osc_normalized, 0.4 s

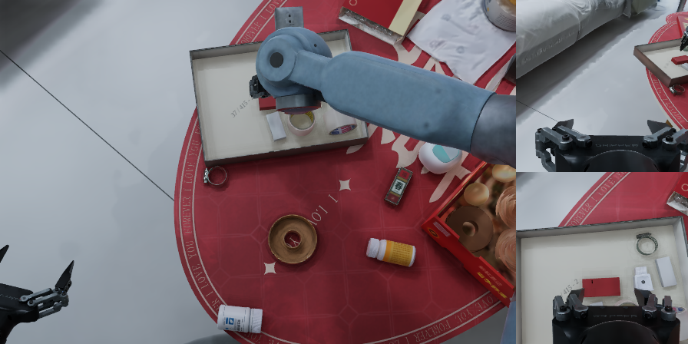R 579 -51 61, 26 0 -97, 3 -100 1, 72. L 299 330 129, 77 -22 -59, -25 -97 3, 104. Camera 163 4 1101, 25 -1 -97, -2 -100 0

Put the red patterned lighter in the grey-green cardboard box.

[-0.230, -0.233, 0.121, -0.002, 0.008, -0.160, -0.16, 0.000, 0.000, 0.000, 0.000, 0.000, 0.000, -1.00]
